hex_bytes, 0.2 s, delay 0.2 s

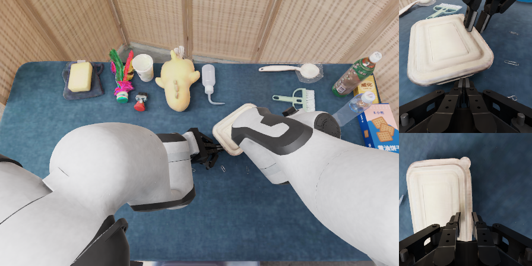R 192 768 269, -20 94 26, 57 33 -75, 17. L 73 810 252, 77 58 28, 33 2 -94, 2. Camera 833, 1 93 36, 100 -1 0

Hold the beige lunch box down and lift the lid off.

8217EF7D7800800800FEF7FC7FE7FC800800800FFF
